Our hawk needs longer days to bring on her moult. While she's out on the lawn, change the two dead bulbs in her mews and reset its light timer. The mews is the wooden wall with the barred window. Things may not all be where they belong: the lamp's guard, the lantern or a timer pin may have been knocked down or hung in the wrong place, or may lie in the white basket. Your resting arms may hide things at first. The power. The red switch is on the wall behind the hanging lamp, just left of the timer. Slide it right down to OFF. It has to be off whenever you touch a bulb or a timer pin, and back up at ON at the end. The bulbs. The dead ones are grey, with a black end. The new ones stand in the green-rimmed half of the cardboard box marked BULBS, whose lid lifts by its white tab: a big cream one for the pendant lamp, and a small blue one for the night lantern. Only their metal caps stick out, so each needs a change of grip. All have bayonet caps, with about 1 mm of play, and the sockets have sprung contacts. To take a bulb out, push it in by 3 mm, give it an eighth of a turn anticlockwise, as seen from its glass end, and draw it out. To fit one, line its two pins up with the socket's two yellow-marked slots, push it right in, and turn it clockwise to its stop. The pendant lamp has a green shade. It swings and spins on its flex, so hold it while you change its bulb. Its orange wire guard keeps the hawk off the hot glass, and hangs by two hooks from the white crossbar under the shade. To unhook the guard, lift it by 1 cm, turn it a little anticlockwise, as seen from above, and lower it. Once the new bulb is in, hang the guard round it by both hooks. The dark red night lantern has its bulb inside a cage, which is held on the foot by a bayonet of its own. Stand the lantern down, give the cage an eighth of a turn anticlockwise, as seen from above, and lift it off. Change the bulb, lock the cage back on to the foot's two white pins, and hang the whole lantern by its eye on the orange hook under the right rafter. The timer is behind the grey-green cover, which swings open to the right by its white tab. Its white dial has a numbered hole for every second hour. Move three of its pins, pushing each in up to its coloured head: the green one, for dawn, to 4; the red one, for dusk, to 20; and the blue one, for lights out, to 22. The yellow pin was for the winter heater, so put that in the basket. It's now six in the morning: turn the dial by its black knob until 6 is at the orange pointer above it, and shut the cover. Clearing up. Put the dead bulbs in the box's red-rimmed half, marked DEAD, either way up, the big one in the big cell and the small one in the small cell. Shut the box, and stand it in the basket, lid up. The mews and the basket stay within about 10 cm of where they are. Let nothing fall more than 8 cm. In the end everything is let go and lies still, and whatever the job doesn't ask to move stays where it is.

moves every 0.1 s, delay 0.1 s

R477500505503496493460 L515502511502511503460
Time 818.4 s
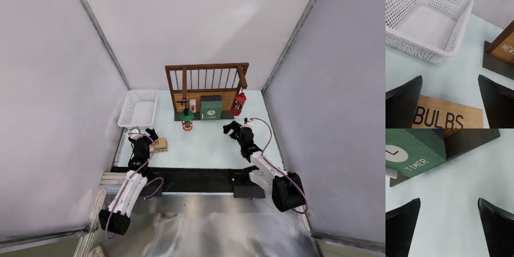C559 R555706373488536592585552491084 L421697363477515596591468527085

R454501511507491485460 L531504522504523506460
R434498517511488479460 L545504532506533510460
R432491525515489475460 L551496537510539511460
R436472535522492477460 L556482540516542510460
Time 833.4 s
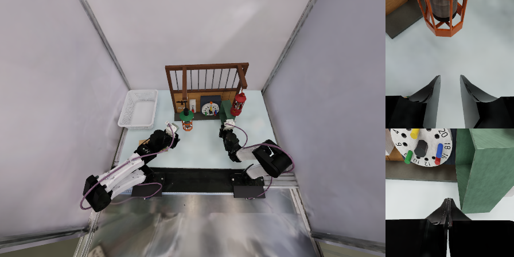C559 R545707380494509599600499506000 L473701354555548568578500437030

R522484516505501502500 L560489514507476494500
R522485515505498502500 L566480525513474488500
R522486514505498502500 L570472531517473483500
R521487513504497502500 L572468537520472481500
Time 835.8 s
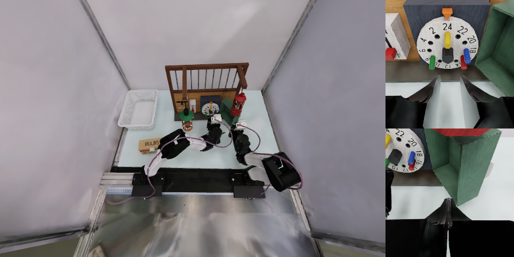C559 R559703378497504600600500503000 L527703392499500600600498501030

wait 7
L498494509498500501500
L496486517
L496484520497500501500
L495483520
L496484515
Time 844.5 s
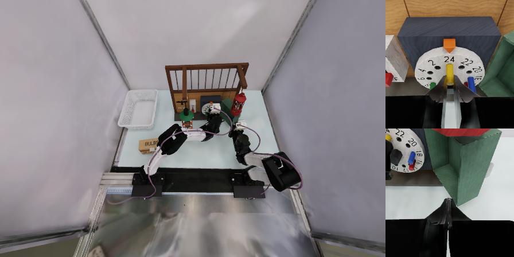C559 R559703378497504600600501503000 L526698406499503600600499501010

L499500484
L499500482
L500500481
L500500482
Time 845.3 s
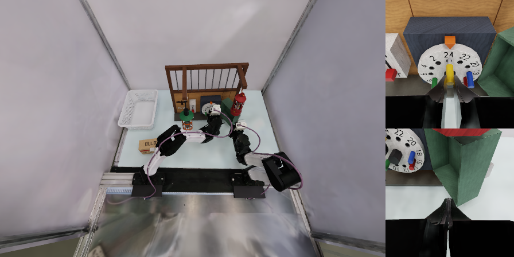C559 R559703378497504600600501503000 L526696402499502600600498501010

L499509491
L499509491
L500508492
L501504495
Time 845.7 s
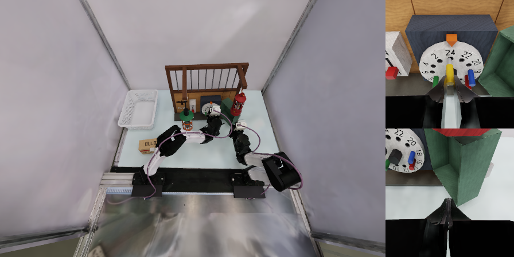C559 R559703378497504600600501503000 L526698401498502600600499502010

L501501498
hold
hold
hold
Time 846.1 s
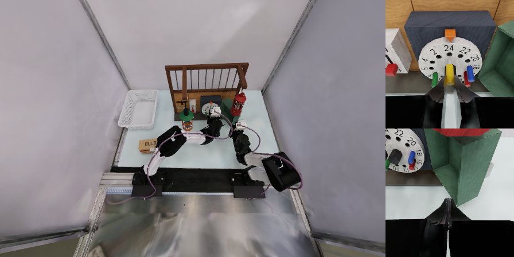C559 R559703378497504600600501503000 L526698400499502600600499501010

hold
L499501485
L500500469499500500491
L499501453497502500491
L500498445496504498491
L493502440491508499491
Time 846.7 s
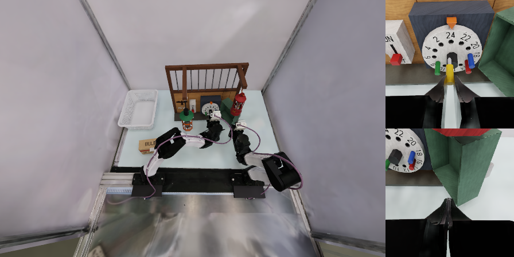C559 R559703378497504600600501503000 L526699391500504600600500500010

L484509440487511501491
L473514442483514503491
L467517443481517505490
L458515450480519506490
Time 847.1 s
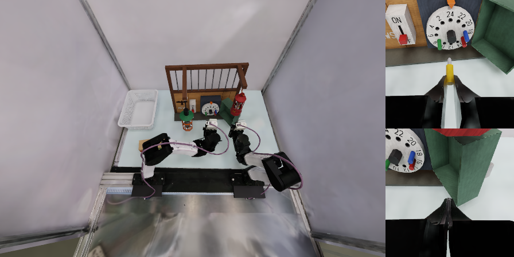C559 R559703378497504600600501503000 L520696372512513598599497488010

L450512456481519508490
L443509461482519509490
L440506464483519511490
L443511469483520512490
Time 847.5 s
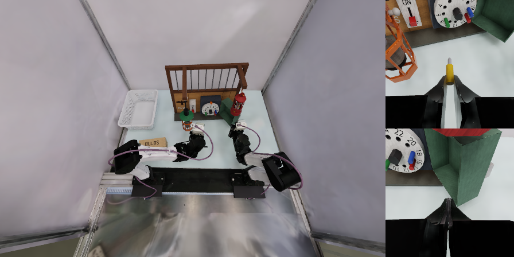C559 R559703378497504600600501503000 L504692359529526592596495471010

L443517475483519514490
L450534489485517515490
L456547500487517517490
L451544508489515516490
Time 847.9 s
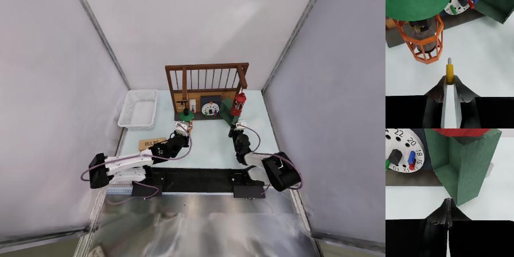C559 R559703378497504600600501503000 L486689354542534584591492459010

L443532510492515514490
L439513510493513509490
L439504510493513507490
L443508513487510508490
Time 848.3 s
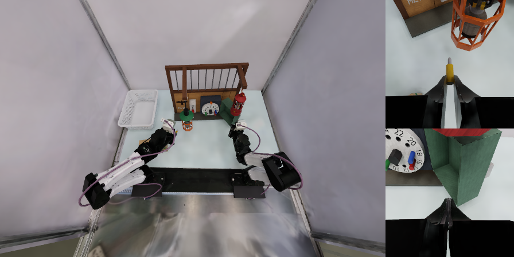C559 R559703378497504600600501503000 L461693362540539583591497458010

L446513515480508509490
L451509521474503508490
L453502527471499506490
L452501531468493505490
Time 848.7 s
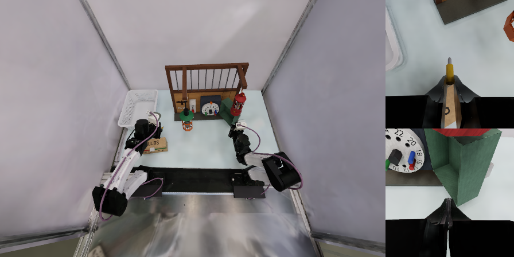C559 R559703378497504600600501503000 L442695369531555577593498464010

L448503533465487505490
L445505532463483505490
L442506531462479505490
L443513526463479506490
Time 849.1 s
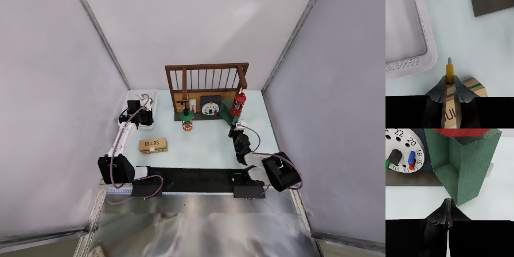C559 R559703378497504600600501503000 L426692384517577562598495480010

L445520519464479505490
R480502499498499500540 L456531510468482504490
R459504497497499500540 L465538506473484502490
R447504501497499500533 L477548501479489501490
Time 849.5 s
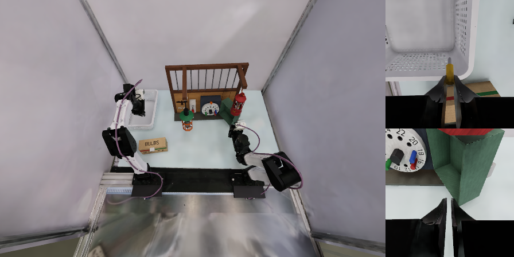C559 R555703378494504600600500506021 L410696396501591542600499500010

R452504505498503501500 L485554501485492500490
R470501516501509501500 L491556504490495499490
R479497523504511502500 L493560507493496499490
R482492528506510503500 L493559509495497499490
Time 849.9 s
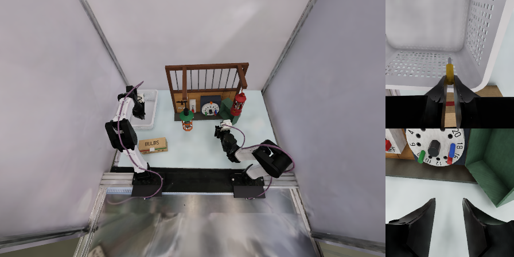C559 R537706379489509599599498511039 L407707396498595530600500506010

R482489529507509504500 L493557511496497499490
R481488530508508504500 L494550511497497499490
R480489529508507503500 L494546512498497499490
R487492520506506501500 L495536508498498499490
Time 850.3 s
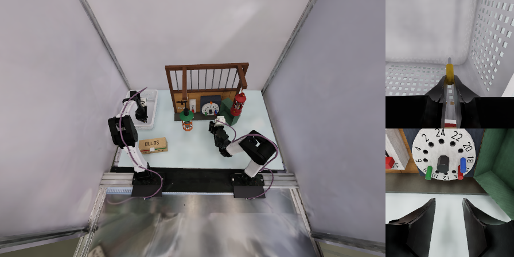C559 R530705389495503600600501505039 L407720399498596529600500507010

R496494510504505500500 L495528504497498499490
R503494503503504500500 L496520500496498499490
R505496501502503499500 L496517498496498499490
R504498501 L496517496495498498490
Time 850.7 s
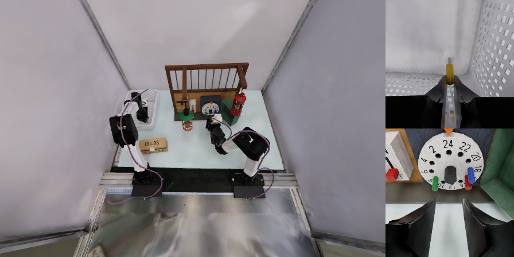C559 R527704392498500600600502502039 L406724401497595531600501507010

R504499500 L497518496495498498490
R503500500 L497516495495498498490
R502501500 L498511496496499499490
L500503498
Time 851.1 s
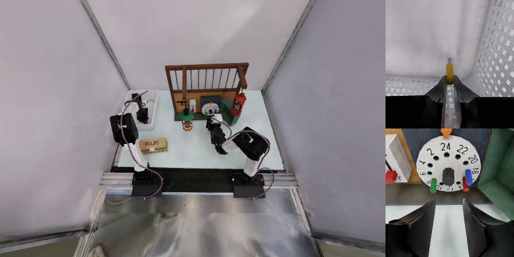C559 R528703392499499600600501501039 L405728401497596527600500508010

hold
L501498500
L501497500
L501497500
L501497500
L501498500
L500498500
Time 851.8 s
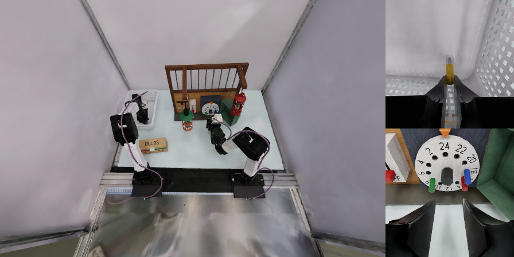C559 R528704392500499600600501500039 L405729400497596526600500509010

L500498501
L500498501
L500497502
L500497502
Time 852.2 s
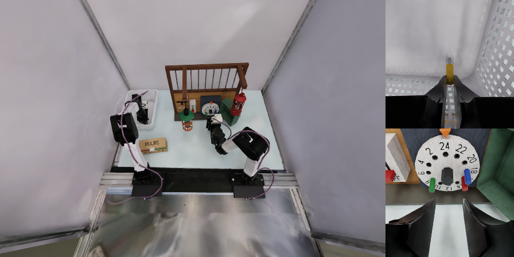C559 R528704392500499600600501500039 L405729400498597526600500509010

L500498502501500500515
L500499501501500500515
L500500500500500500515
hold
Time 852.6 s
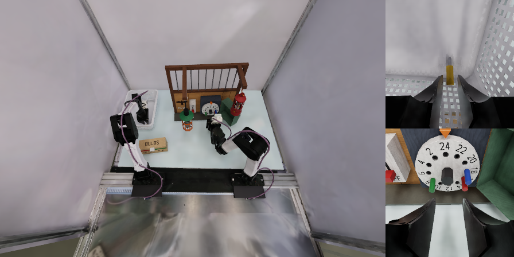C559 R528704392500499600600501500039 L405728400498596526600500509024

hold
hold
hold
L501477495
L501454491
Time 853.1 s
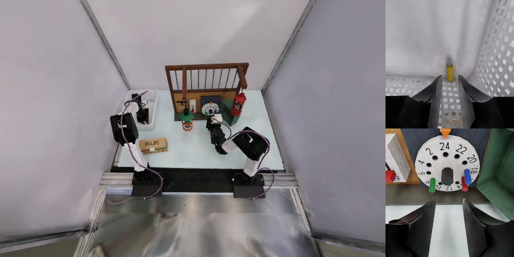C559 R528704392500499600600501500039 L405728400498597526600500509025

L503434487502501499500
L505420485504501499500
L513424482508505497500
L522436481510509494500
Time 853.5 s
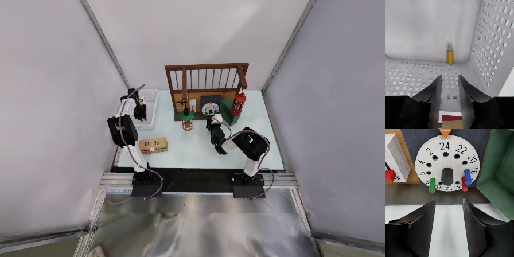C559 R528704392500499600600501500039 L405709399497595530600500509025

L535457481514516489535
L543470485518521486535
L553483489523526484526
L559486498528530483500
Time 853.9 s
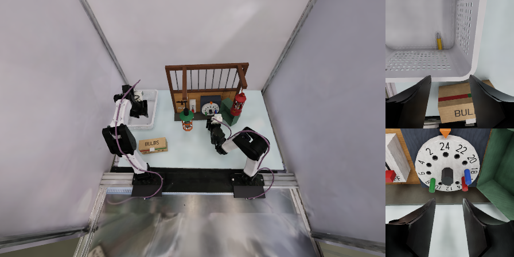C559 R528704392500499600600501500039 L412698393508591541600492499059

L562487506534532482500
L563486511537533482500
L563488512539533481500
L563489512541533481500
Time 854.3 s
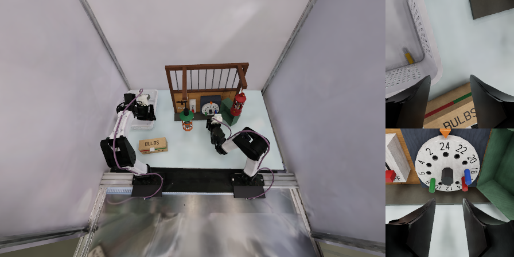C559 R528704392500499600600501500039 L427697390534576555594479472059

L563492511542533481500
L563493510543533481500
L563493509544533481500
L563492507545533481500
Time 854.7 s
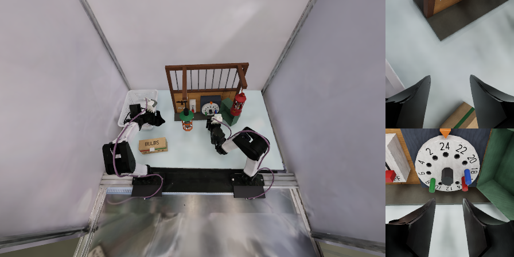C559 R528704392500499600600501500039 L443702390561550562578476443059

L562493506544531481500
L561496504541530481500
L560494505536526484500
L560490505533522486500
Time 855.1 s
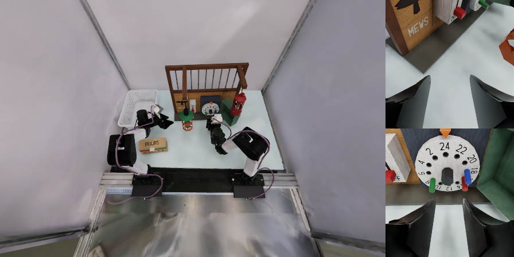C559 R528704392500499600600501500039 L458705393580522556559484421059

L560486507526517490500
L555483508520511493500
L535478507515506495500
L516476510513501496500
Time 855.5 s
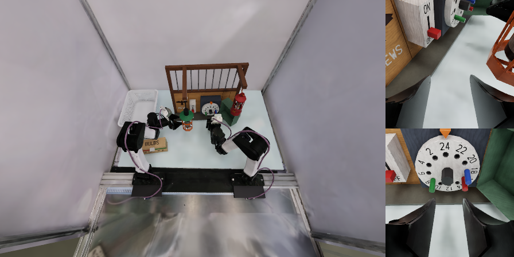C559 R528704392500499600600501500039 L475707394590506543543493410060

L503486507508499498500
L500495503504499499500
L500497502503499499500
L500497502503499499500
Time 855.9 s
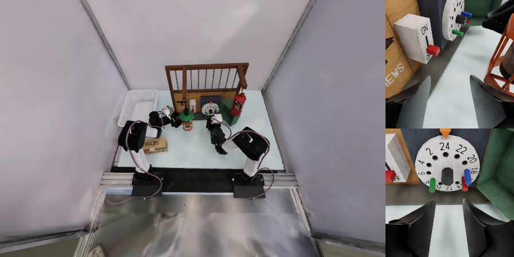C559 R528704392500499600600501500039 L478703395591501542542499409060

L500498502
hold
hold
hold
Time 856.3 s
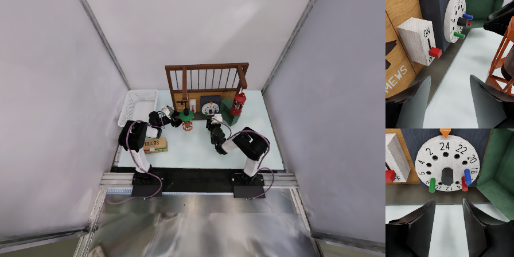C559 R528704392500499600600501500039 L478702396590499543543501410060

hold
hold
hold
R493508505499500500486
